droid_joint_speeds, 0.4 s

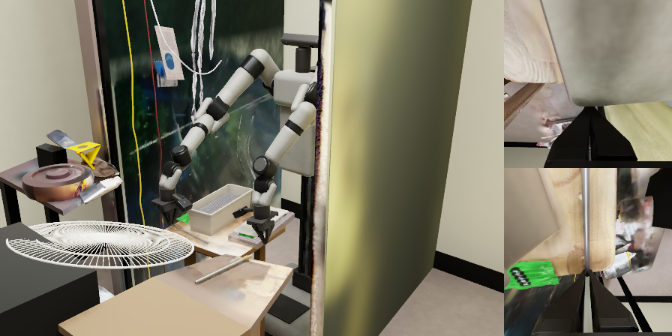R joints -45 9 -43 -48 -36 21 -71, 564 -143 28, -2 2 -100, 100 -2 -2, 6. L joints -75 17 -114 -58 44 27 -36, 445 200 24, -4 10 -99, -99 -12 2, 0. Camera 1645 1198 853, -71 -62 -34, -66 75 0

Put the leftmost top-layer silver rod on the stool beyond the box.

[0.05, -0.12, 0.14, 0.18, -0.16, -0.10, 0.05, 1.00, -0.31, 0.20, 0.03, -0.38, -0.13, 0.02, -0.12, 1.00]
